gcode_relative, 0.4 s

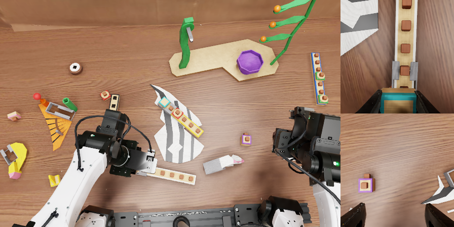R 212 -295 175, 48 -9 -87, -18 -98 0, 57. L 176 144 91, -5 -33 -94, -97 24 -3, 31. Camera 44 46 888, 34 -2 -94, -6 -100 0

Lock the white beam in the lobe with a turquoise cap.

T1 G91 G1 X0.0 Y0.0 Z0.0 A0.0 B0.0 C0.0 S57.1
T2 G91 G1 X0.3 Y0.8 Z-2.0 A0.1 B0.1 C0.1 S0.0
